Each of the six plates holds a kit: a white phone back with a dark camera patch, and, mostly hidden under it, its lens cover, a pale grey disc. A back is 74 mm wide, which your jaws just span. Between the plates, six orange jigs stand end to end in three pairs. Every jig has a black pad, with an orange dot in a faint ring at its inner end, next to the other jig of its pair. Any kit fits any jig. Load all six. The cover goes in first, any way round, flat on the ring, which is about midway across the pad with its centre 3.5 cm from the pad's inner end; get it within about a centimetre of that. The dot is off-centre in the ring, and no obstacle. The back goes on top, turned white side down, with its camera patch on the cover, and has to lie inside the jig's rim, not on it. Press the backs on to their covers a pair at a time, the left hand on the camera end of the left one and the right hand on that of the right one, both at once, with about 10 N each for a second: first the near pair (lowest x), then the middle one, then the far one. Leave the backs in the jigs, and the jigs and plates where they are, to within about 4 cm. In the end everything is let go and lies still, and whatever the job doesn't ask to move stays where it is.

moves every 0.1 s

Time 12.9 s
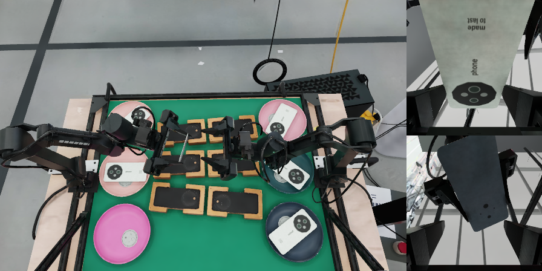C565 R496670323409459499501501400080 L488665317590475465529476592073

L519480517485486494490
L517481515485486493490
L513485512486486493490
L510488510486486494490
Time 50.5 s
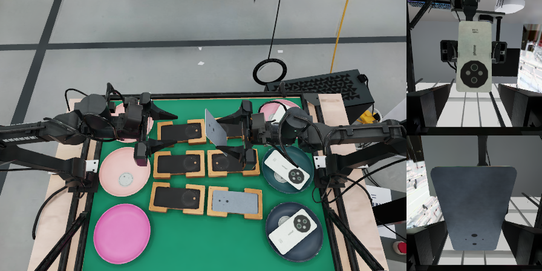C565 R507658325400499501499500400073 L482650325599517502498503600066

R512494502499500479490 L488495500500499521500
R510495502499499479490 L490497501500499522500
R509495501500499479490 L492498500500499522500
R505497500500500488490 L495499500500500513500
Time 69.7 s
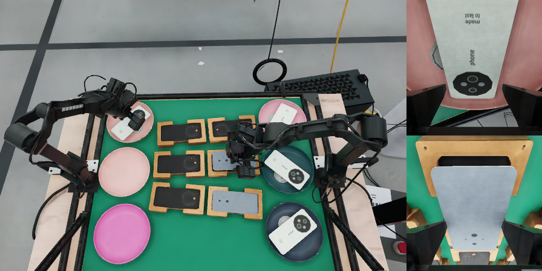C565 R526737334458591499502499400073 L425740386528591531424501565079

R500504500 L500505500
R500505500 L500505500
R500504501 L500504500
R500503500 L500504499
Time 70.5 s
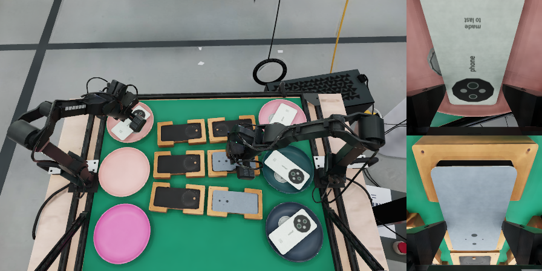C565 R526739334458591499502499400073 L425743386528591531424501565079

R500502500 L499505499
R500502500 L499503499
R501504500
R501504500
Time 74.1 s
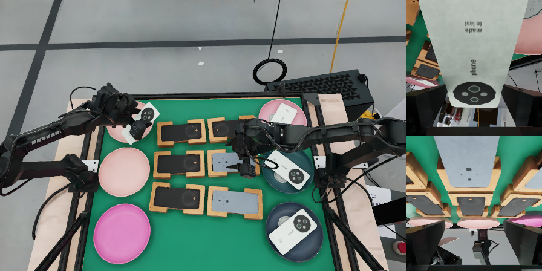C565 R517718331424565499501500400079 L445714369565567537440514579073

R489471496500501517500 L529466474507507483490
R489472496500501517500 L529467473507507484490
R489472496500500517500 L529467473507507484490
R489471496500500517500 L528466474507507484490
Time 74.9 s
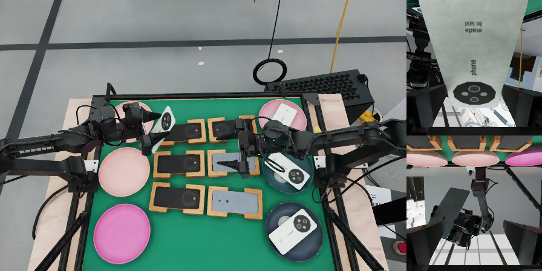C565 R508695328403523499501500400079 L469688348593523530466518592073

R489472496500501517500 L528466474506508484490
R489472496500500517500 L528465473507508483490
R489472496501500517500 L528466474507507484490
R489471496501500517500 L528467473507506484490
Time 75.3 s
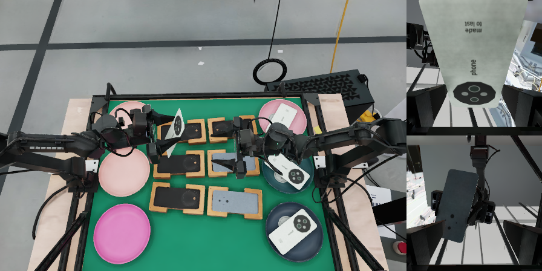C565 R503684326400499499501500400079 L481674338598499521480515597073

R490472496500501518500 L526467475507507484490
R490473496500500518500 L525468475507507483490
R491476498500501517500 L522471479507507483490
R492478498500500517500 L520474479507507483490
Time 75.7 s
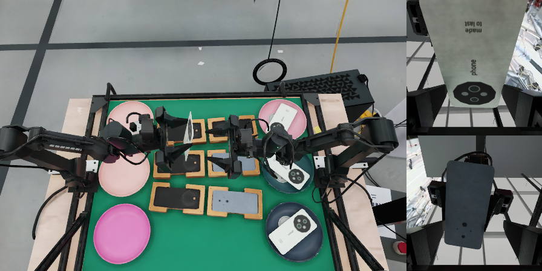C565 R499673325403475500500500400079 L492662329596475510492508599073

R495483497500500517500 L516480485507507484490
R496486498500500518500 L513484487507508484490
R498492500500500511500 L506491494505505490490
R499497500500501503500 L501497498502501497490
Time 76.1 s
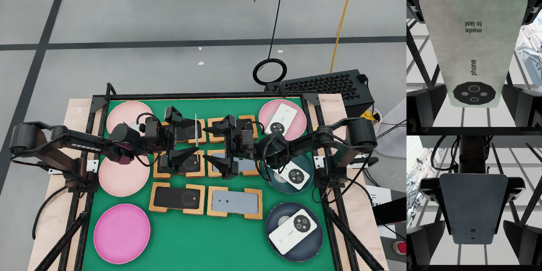C565 R498669324409458500500500400079 L496657324591459499501500600073

R500500500
hold
hold
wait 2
R497497501500498501500
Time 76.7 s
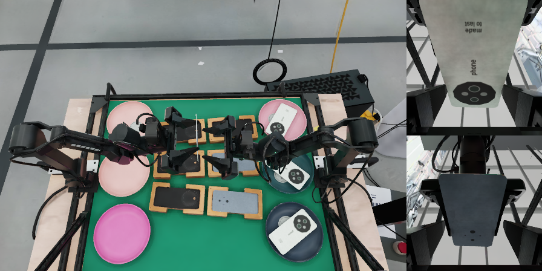C565 R497669324409458500500500400079 L496657325591459500501501600073

R494492502501497502500
R493491501
R493494500
R492495500
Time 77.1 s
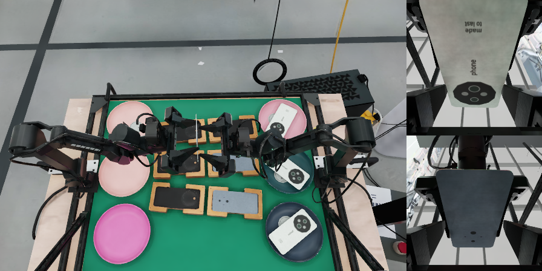C565 R495666324410457498502501400079 L496657325591459500501501600073

R492494501
R496497500
hold
R500500499500500499460
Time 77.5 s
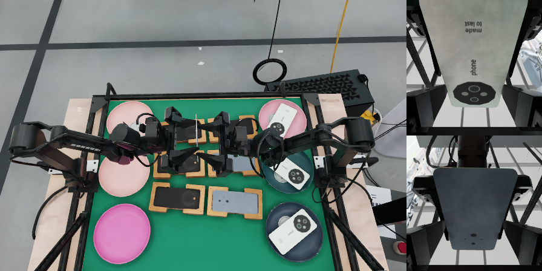C565 R493665324410457498502500400076 L496657325591459500501501600073

R500500500500500500460
R500500500499500500460
R499501500499500500460
R500500500500500500460
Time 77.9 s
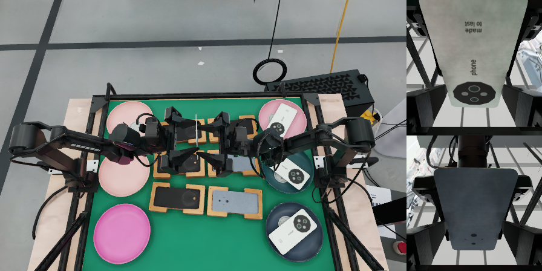C565 R493665324410457498502500400073 L496657324591459500501501600073

hold
hold
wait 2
L500499500500500499514
L501500500500500500507
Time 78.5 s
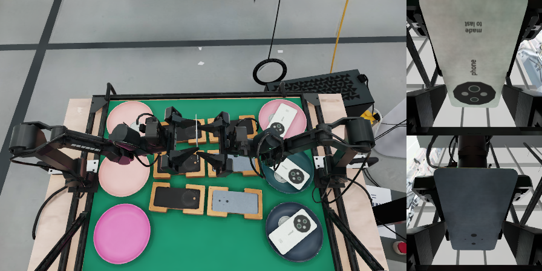C565 R493665324410457498502500400073 L496657325591459500501501600076

L500500500500500500506
hold
hold
hold
R505496500 L495497500
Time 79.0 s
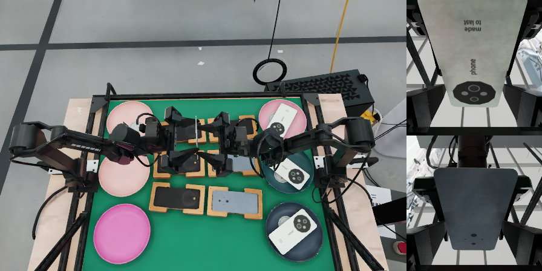C565 R493665324410457498502500400073 L496657325591459500501500600078

R511493499 L489494500
R515492500 L486491500499499508500
R515491500 L486493500498498517500
R515491501500500491490 L486493502498498521500
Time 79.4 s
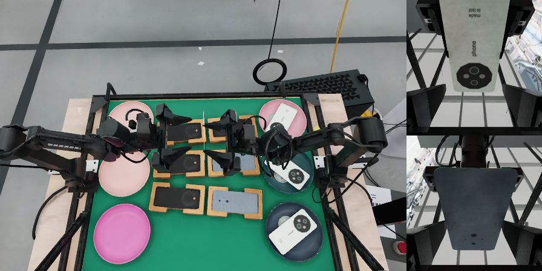C565 R499661324409458498502500400073 L491654325596473502499503600079

R514492502501500483490 L486494503498498521500
R513495505501500478490 L486492506499498521500
R513493505501499479490 L487493507499497521500
R512492506501499479490 L488492507498497521486
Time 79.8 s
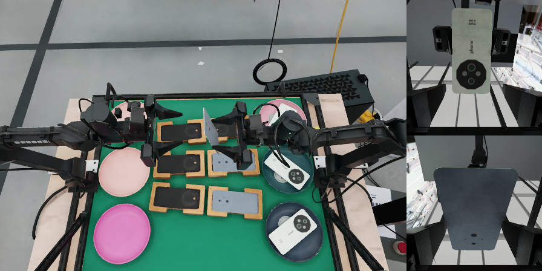C565 R504659326402482497503500400073 L486651327600498505495504600079

R511493507501499479490 L489493507498498521485
R510494507501500479490 L490494508498498521491
R509494506501500479490 L491495507499498520500
R509495504501499479490 L492496505498498521500
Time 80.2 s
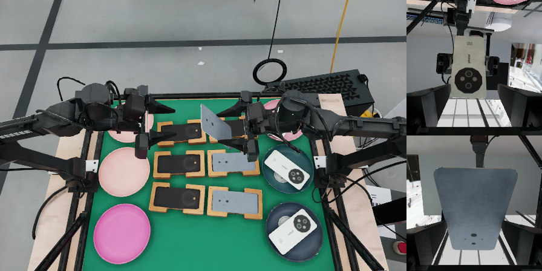C565 R508656329401512497503501400073 L481649329596527508490505599065

R508496505501499479490 L493497505498497521500
R504499503500500488490 L496498503499498512500
R501499501500500497490 L499499501500499504500
hold
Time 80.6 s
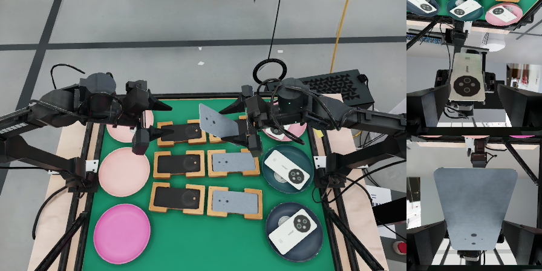C565 R510655330404529496504501400073 L479648331589544510487505599065

hold
hold
hold
L500504503499499501500
L502514510496495503500
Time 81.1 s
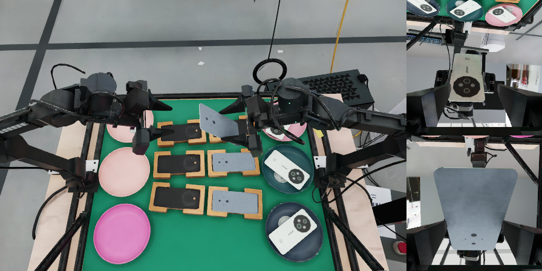C565 R510655330404529496504501400073 L479649331588545510486505599065

L504528520492489506500
L505542529489484509500
L502555538486478512500
L497564544484473513500
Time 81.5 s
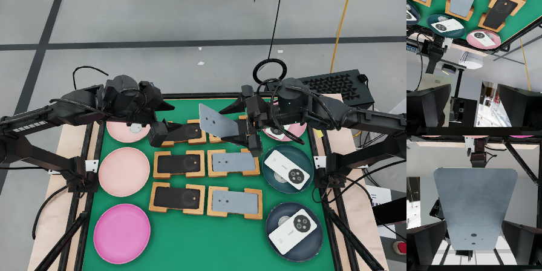C565 R510655330404529496504501400073 L480667344577559523460517590065

L490573549483468514500
L480578550483465514500
L470579549483462513500
L460579546484460512500
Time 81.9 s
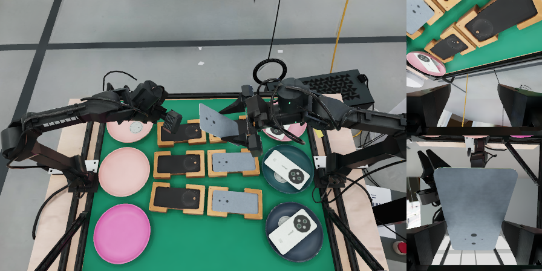C565 R510655330404529496504501400073 L470698363548579539419524554065

L452577541486460512500
L445572535488460511500
L441566526491462511500
L441558518493464510500
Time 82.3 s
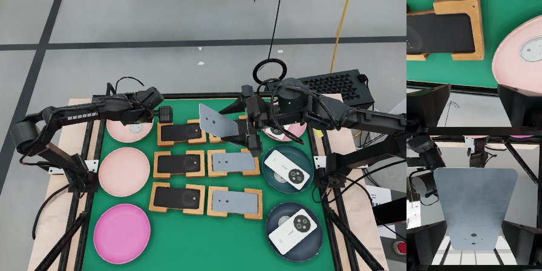C565 R510655330404529496504501400073 L448725375512590543401513500065

L444549512495467509500
L449540506496472508500
L457531502498477507500
L468521500498484505500
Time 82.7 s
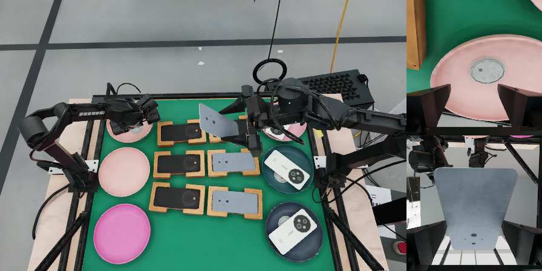C565 R510655330404529496504501400073 L429740377487591538407502463065

L482511500499491503500
L492504500500496501500
L498501500
hold
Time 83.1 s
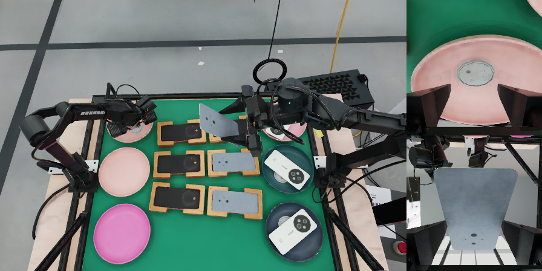C565 R510655330404529496504501400073 L425742377483591537409500458065

hold
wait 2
R501505505501501498490
R502517515504502494490
R505534532507504488490
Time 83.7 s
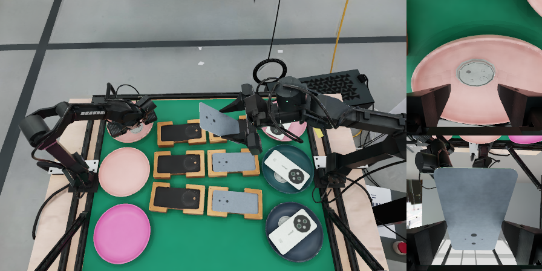C565 R510660334406534499503504400073 L425742377483591537409500458065

R512551546509505482490
R522563555509506478490
R533571559508505475490
R544575558506504473490
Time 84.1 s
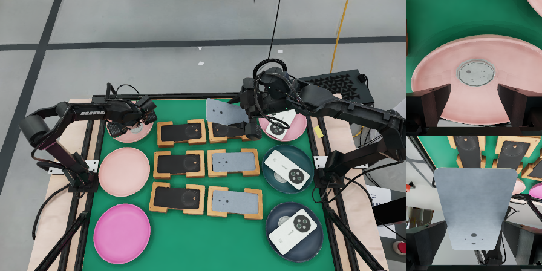C565 R518681353418557510498515401073 L425742377483591537409500458065

R555574552502502473490
R562570542498500474490
R565563531494499477490
R563554519492498481490
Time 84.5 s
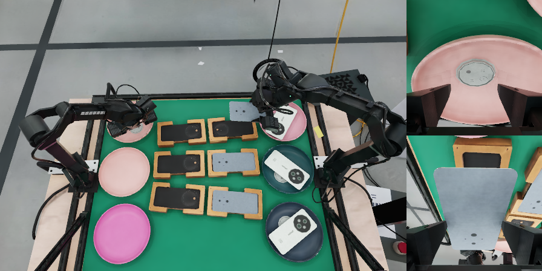C565 R545711372446583508504512401073 L425742377483591537409500458065

R557544510491498485490
R548534503491498489490
R535523499492498493490
R521513498495499497490
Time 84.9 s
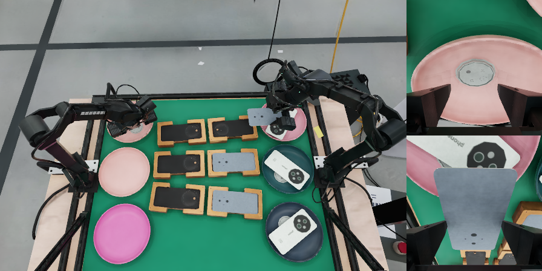C565 R562723374457590498507501400073 L425742377483591537409500458065

R508505498
R501501500
hold
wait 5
L500502499
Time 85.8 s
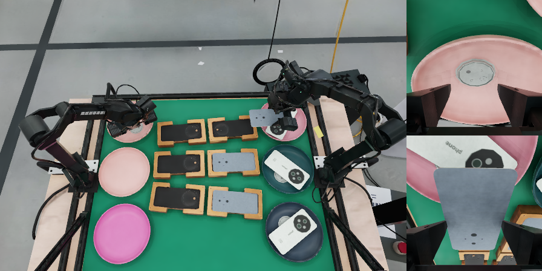C565 R564724374458591496507499400073 L425742377483591537409500458065

L501504500
L500505500
L499505500
L500504499
